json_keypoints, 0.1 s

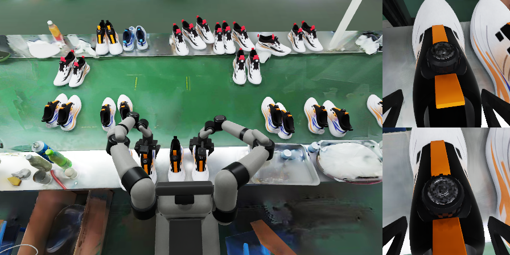R 313 -93 96, -42 10 -90, 14 99 4, 89. L 311 205 94, -61 11 -79, 12 99 4, 88. Camera -179 -4 1315, 48 -3 -88, -5 -100 1
{"right": {"points": [363.2, -105.0, 204.7, 305.1, -146.6, 94.1, 320.4, -39.1, 98.9]}, "left": {"points": [383.7, 192.7, 188.8, 317.7, 259.2, 96.3, 304.4, 151.7, 92.0]}}

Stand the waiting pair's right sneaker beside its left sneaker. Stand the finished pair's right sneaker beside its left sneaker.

{"right": {"points": [359.9, -105.5, 220.9, 303.2, -148.6, 109.8, 318.5, -40.0, 114.1]}, "left": {"points": [380.8, 193.8, 206.4, 316.9, 261.0, 112.6, 303.1, 152.1, 108.2]}}
